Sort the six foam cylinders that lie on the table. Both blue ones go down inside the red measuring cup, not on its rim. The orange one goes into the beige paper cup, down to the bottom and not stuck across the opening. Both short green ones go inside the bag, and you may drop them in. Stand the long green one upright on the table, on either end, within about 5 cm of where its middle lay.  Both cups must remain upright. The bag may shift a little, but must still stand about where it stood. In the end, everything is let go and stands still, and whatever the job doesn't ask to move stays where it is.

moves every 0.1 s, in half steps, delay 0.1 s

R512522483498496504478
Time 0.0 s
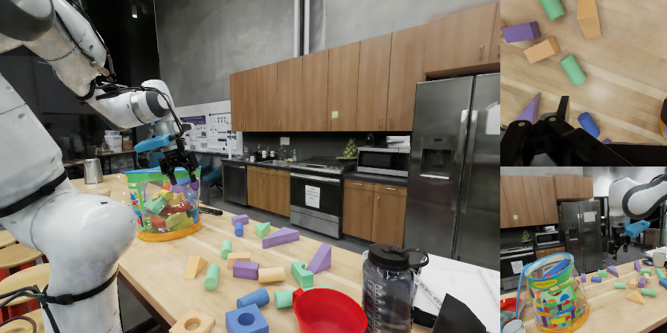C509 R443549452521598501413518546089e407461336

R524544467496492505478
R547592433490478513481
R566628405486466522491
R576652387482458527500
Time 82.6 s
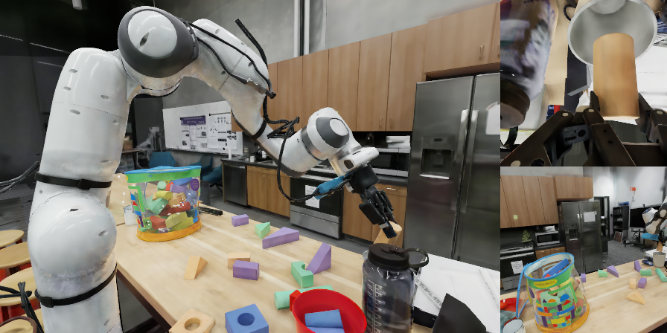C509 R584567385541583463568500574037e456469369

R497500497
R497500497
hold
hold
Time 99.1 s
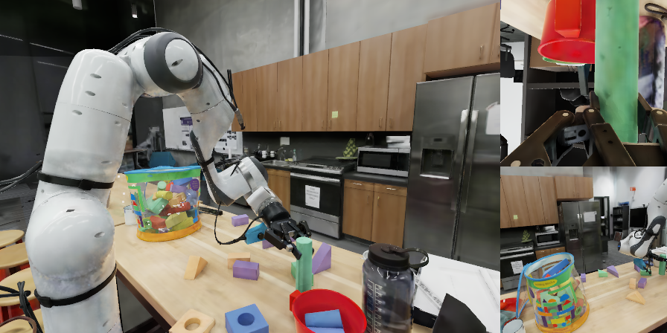C509 R532582388541538417590501544037e452471378

R507540503
R507534503
R509526504
R509520504
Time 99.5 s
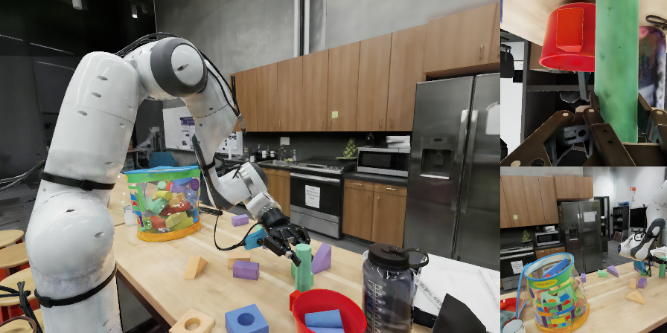C509 R531585388541537417590501544037e454472379

R511516505
R511514505
R511514505501502498540
R509512504501502498540
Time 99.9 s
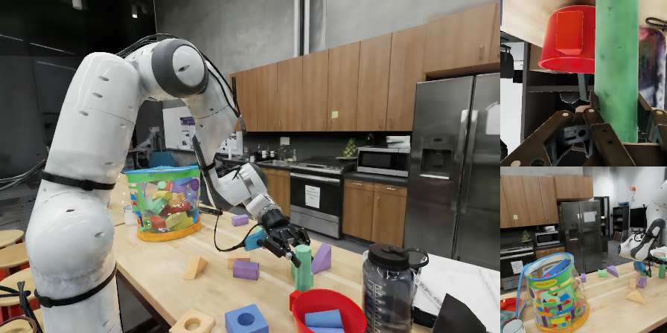C509 R532586388541538417590501544037e455472380

R509510504500502500540
R507506503500502500540
R503502503500500500534
R501498503500500500524
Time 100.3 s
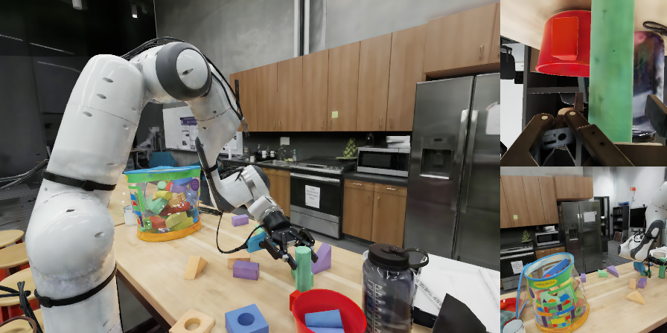C509 R533587388540538416590501543073e456473381

R488484521500500500515
R478470540500500500506
R462440566
R447412584
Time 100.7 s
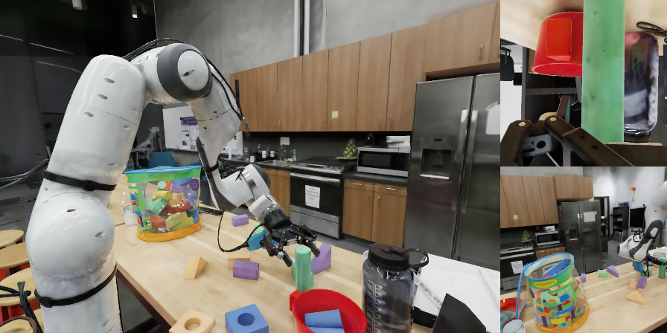C509 R533586392541538417590499544088e455473382

R444404578
R449404565498502505500
R460424537497502507500
R469444517497502507500
